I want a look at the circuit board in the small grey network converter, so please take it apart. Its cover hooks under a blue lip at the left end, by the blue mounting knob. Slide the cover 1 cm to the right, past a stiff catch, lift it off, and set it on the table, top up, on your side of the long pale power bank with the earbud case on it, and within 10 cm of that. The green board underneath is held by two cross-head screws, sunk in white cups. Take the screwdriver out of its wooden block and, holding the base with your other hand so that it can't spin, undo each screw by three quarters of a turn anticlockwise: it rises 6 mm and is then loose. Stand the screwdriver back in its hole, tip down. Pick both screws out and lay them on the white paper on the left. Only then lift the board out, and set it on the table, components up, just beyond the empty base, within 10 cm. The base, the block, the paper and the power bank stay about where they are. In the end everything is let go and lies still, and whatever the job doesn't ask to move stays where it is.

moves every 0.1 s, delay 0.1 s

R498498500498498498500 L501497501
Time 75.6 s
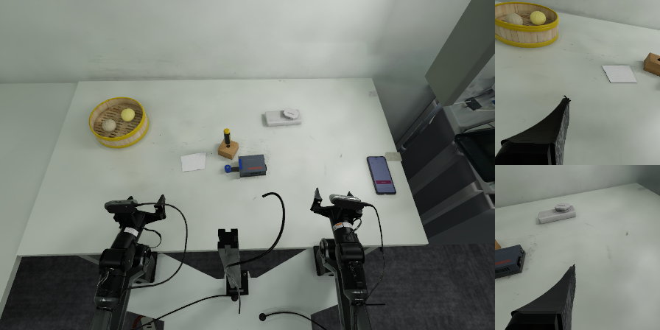C561 R571710340505537593599507492100 L424711337507539592599484499100

R497496501497497497500 L503494503501502500500
R494491503493493493500 L506487507501504501494
R491484505490490489500 L510480511502505501494
R489481507488488486500 L513475516503507501494
R488481509487486485500 L515475519503508502500
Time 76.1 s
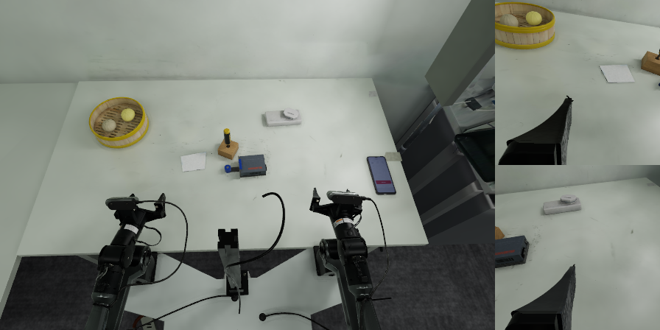C561 R569707341500546589600497502100 L426709339511541591599486495093

R487482512486485485500 L519477522502509502494
R485483514486485487500 L520479524501509502495
R485485516487484487500 L522482526501508501494
R485487517487483487500 L523484526501508501500
R484489519488482487500 L525487527502508502495
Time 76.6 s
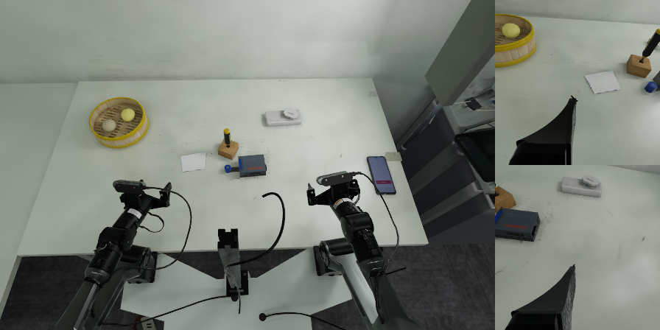C561 R563701346492563577595481526100 L433703348521543588598489482085

R483490521488481489500 L527489528502509502500
R481493522488481490500 L529492528502509502494
R480494523489480491500 L531494529501509502500
R479497524489480492500 L533498528501509502494
R477498525489479492500 L534500528502509502500
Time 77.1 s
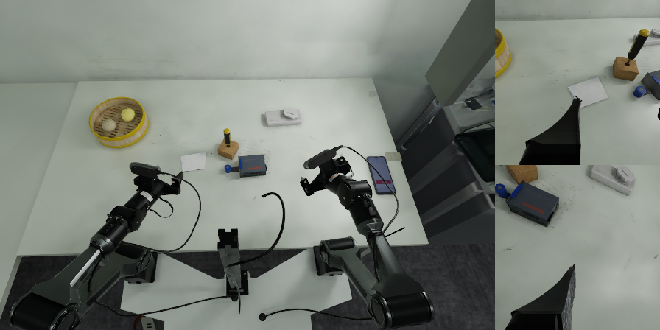C561 R557698355484577562581474553100 L444703358530546583595492470077

R476501525490478493500 L536504527502509502495
R475503525490478493500 L537506526502509501500
R474506524491477494500 L538509524501509501494
R473508524491478495500 L538512522501509501500
R481505516494484497500 L528507516502506501500
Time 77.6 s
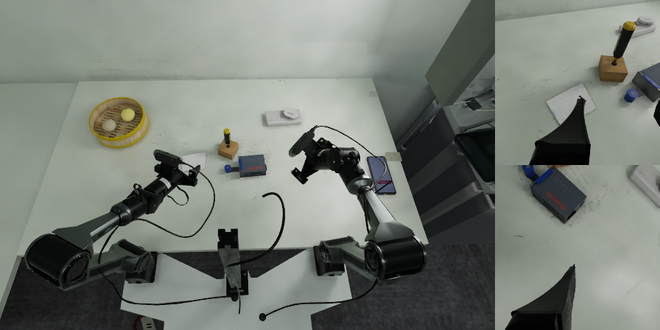C561 R547701366476587543558477578100 L458710368538550578591496458069

R481506516494484498500 L528509514502506500500
R479509517494483498500 L531513514502507500500
R481508514495485499500 L527511512502506500500
R480510514495484499500 L529513511502506500493
R478512516494483499500 L533516511501507500493
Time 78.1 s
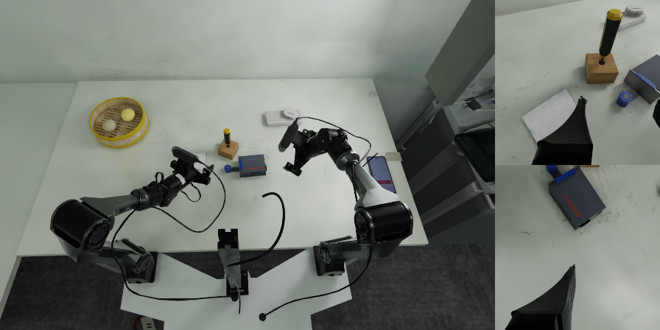C561 R540705372471591531540482590100 L467716372544551574587497450066

R480510514495485500500 L529515509501506500500
R478513513495483500500 L529517507502507500500
R475516514494481501500 L532521506502508501500
R479514511495484501500 L527516505502506500500
R478517511495483501500 L521511504502505500500
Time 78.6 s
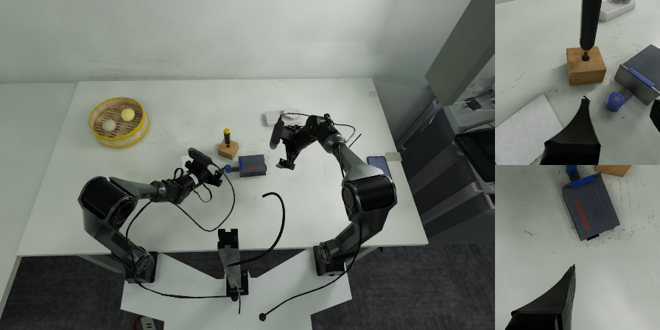C561 R532711379466593516518489598100 L478726374549553569582498443063

R477517510495483502500 L516506504502504499500
R479515509496485502500 L514504504502503499500
R481514506496486502500 L511501503502502499500
R484512505497488502500 L508499502
R485511504497489502500 L506497502
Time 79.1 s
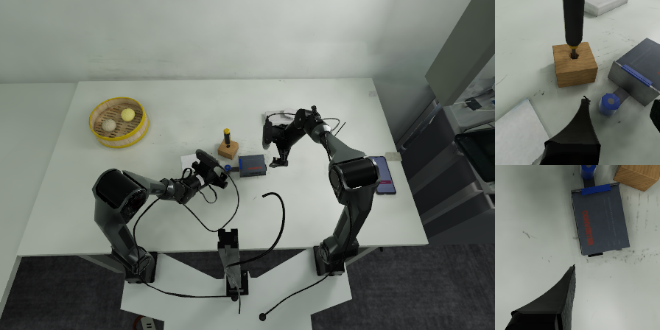C561 R525719383463593505499494600100 L482729375551553568580499440063

R487509503497491502500 L505497502
R489507503498492502500 L504497502
R491504502498494502500 L504497503
R492504501498494502500 L504497502
R491504501498494502500 L502498501
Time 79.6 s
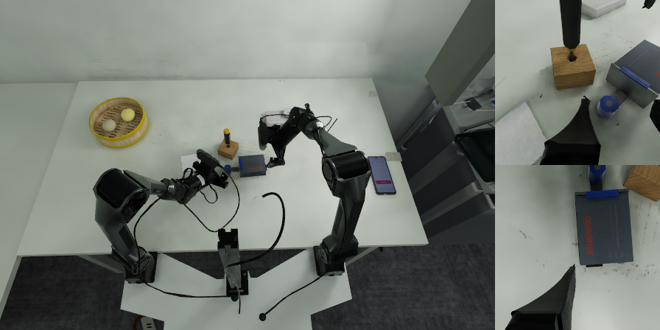C561 R522722385462593499490497599100 L483728375552552568580499440063

R491504501498494502500
R492504500498495502500
R494501499498496501500
R495499499
R496498499
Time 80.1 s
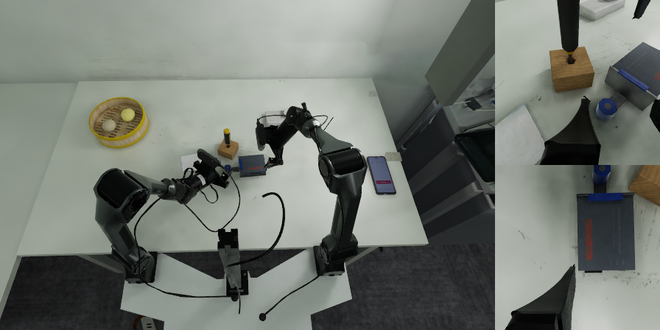C561 R520724385461592496485498599100 L483728375552552568580499440063

R497499499
R498499499
R498499499
R498499499
hold
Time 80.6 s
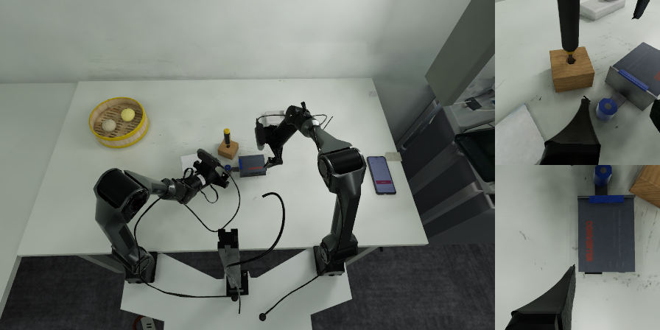C561 R520724385461592495484499599100 L483728375552552568580499440063

hold
hold
hold
hold
R494504498500501500500 L501509503500502500487
R488508495 L502517506500503500487
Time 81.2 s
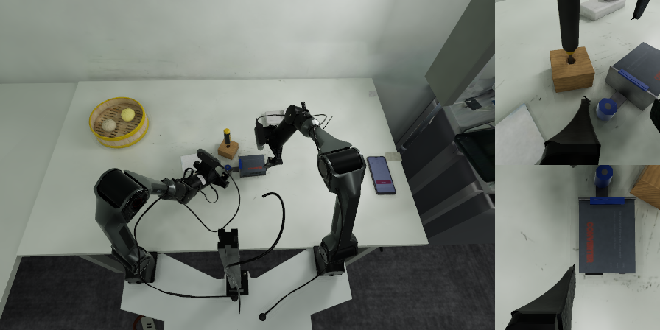C561 R519724385461592495484499599100 L483729375552552568580499440057

R482515494501503501500 L506522510500503500493
R481520493500504500500 L509520512
R483521494500504500500 L510517512501502499500
R488519496500504500500 L508512510
R493517499500503500500 L506508507
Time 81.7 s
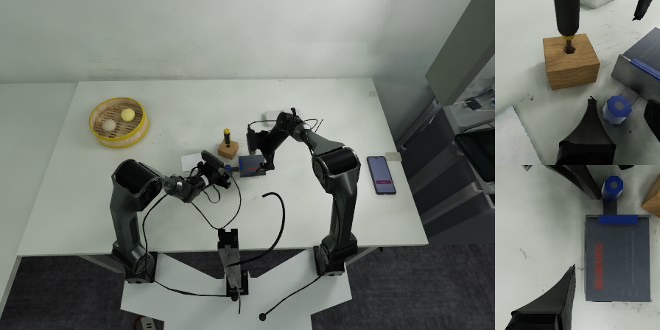C561 R511730381460592495484499599100 L485738379554552566578500437050

R496516500 L504505506
R498514500 L504503505
R499512500 L503502504
R499511499 L502501502
R499511499
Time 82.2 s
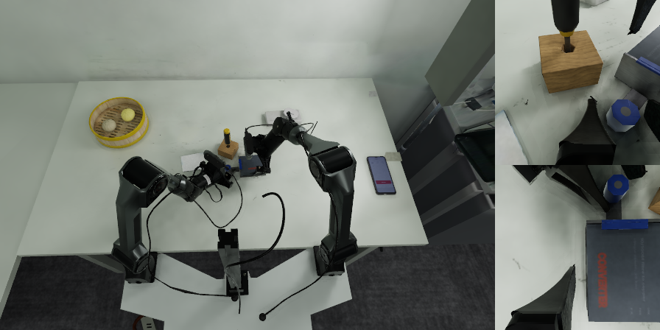C561 R510734381460592495486499599100 L486740381554552566578500437050

R499512499
R500510499
R501507499
R501504500
R502503499
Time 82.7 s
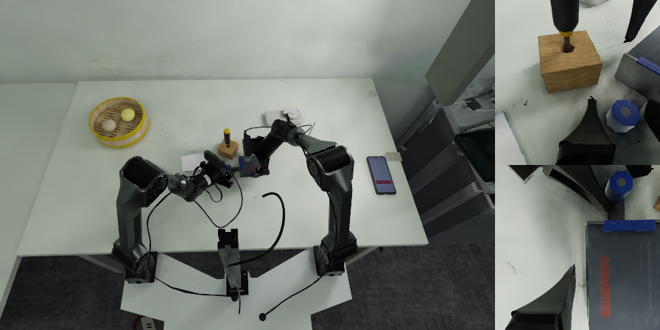C561 R509736381460592495486499599100 L487740381554552566578499437050

R501502499
R501502500
hold
hold
hold
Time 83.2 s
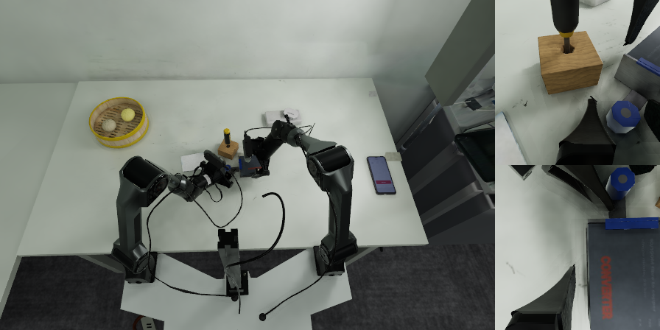C561 R509737381460592496486499599100 L487740381554552566578499437050

hold
R500500500500500500460 L500500500500500500460
R500500500500500500460 L500500500500500500460
R500500500500500500460 L500500500500500500464
R500500500500500500460 L500500500500500500477
R500500500500500500460 L500500500500500500477
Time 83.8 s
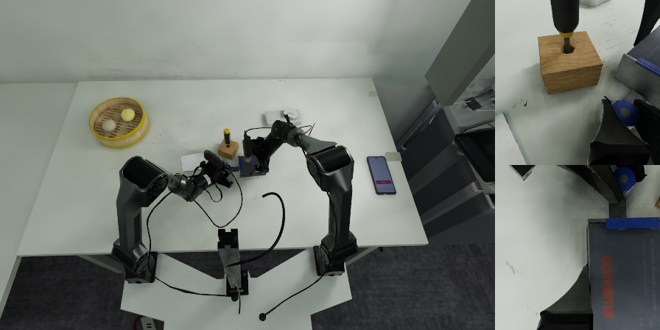C561 R509737381460592496486499599074 L487740381554552566578499437024

R500500500500500500460 L500500500500500500477
R502500500
R504500500
R506500500
R508500500
R508500500
R509500500
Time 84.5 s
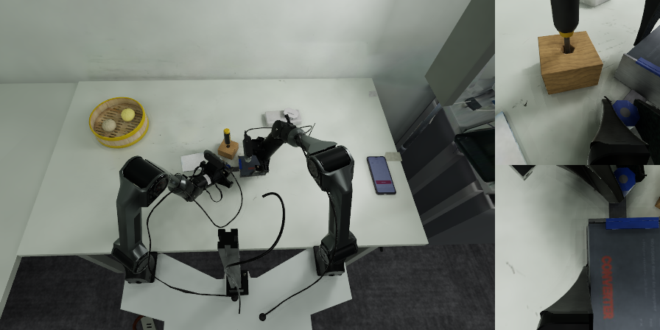C561 R509737381460591496486499599074 L487740381554552566577499437024

R511500501
R511500501
R510500501
R510500501
R510500501
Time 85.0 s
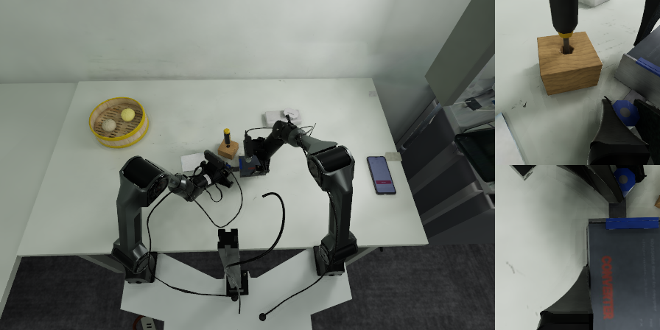C561 R510737381459591496487498599074 L487740381555551566577499437024

R510500502
R510500501
R509500502
R508500502
R506500502
R505500502
R505500502
